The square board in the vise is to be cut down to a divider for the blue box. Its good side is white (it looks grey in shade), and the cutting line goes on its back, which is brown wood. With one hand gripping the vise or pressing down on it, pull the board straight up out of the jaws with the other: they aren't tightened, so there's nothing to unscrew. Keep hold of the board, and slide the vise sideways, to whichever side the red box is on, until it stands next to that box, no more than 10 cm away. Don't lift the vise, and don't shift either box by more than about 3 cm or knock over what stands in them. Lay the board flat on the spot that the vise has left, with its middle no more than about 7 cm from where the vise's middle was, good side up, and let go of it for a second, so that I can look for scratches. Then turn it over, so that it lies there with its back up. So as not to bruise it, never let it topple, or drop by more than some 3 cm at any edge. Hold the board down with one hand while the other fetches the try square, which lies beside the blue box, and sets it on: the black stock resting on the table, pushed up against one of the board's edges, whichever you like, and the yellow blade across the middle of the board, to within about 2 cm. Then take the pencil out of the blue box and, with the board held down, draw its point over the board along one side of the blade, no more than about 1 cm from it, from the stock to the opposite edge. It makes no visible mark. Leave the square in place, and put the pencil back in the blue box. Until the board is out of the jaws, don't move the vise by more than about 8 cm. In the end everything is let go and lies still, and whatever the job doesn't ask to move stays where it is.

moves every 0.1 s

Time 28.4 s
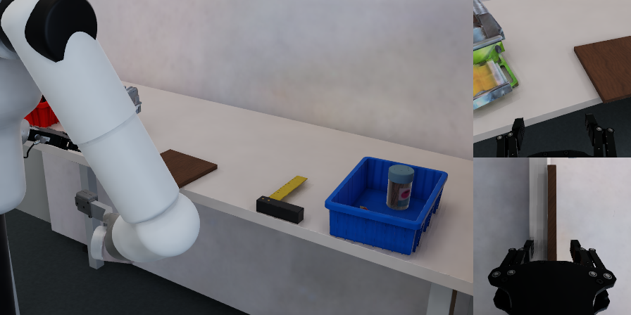C524 R460651561520499598500600501048e473606437 L416638580569543558564500424071e308596492

hold
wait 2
R499500492
R497499483
R502494471494499505500 L501500499
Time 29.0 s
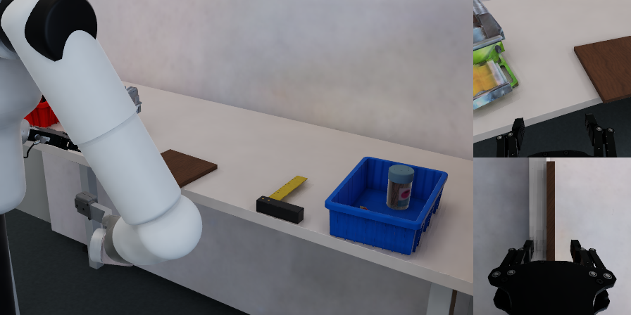C524 R461651557520502598499600499048e476603433 L416638580569543558564500424071e309596491

R508488464489498509500
R524475463483496515500 L522506485497498504500
R533468465477495521500 L543512472493496508500
R542461471478496520500 L558508463491497507500
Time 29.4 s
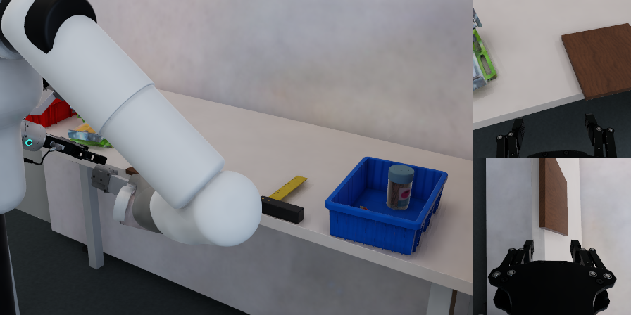C524 R472644542511535593474591468048e494586416 L426643573562553558568501426071e317601490

R541464474478495519500 L558507466492497506500
R547474478478495519500 L552510473495498504500
R553479482478496518500 L547513479497499502500
R559488485478496518500 L535512492e526509515
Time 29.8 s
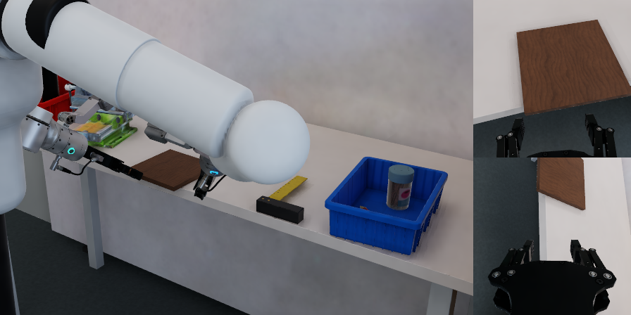C524 R489637531487566574453561437048e505564409 L445647563557561556570500429071e335608489

R563494489478496517500 L528509502e517508523
R566498490478498517500 L519503515
R563498493478498518500 L515501519
R557499494480498516500 L514500521
